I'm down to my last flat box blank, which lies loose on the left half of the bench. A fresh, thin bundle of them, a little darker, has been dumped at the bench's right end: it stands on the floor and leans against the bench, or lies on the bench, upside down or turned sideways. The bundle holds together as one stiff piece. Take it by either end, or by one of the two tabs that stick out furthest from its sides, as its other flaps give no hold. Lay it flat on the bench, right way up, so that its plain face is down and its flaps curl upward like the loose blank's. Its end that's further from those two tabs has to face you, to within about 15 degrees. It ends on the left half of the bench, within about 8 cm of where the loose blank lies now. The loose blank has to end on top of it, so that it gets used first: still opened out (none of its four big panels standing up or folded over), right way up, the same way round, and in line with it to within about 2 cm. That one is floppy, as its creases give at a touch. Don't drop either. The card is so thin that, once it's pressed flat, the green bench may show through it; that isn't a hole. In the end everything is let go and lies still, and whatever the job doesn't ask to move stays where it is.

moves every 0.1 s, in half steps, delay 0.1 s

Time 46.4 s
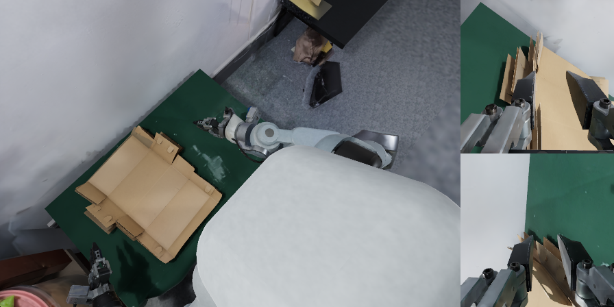C575 R470708336421551535547586480025e620678300 L401689230447537577546437562029e500629112

hold
hold
hold
hold
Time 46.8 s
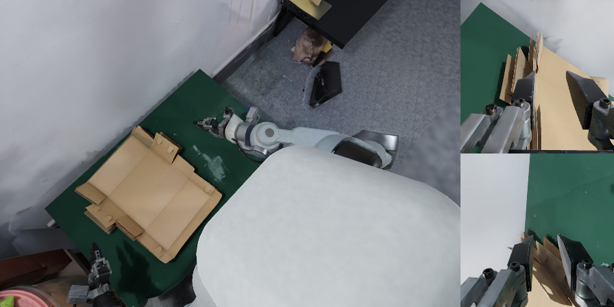C575 R470708336421551535547586480025e620678300 L401689230447537577546437562029e500629112

hold
hold
hold
hold
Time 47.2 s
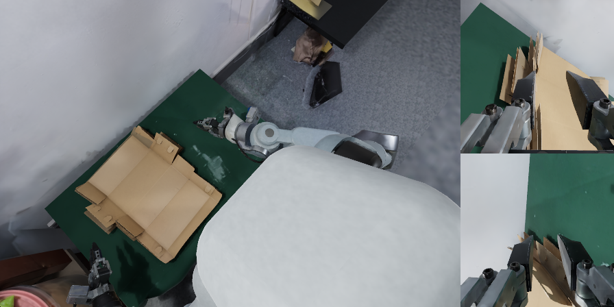C575 R470708336421551535547586480025e620678300 L401689231447537577546437562029e500629112

hold
hold
hold
hold
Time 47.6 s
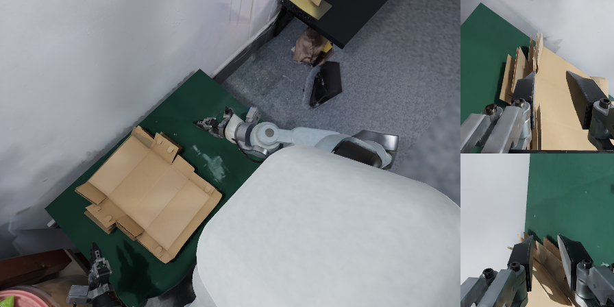C575 R470708336421551535547586480025e620678300 L401689230447537577546437562029e500629112

done
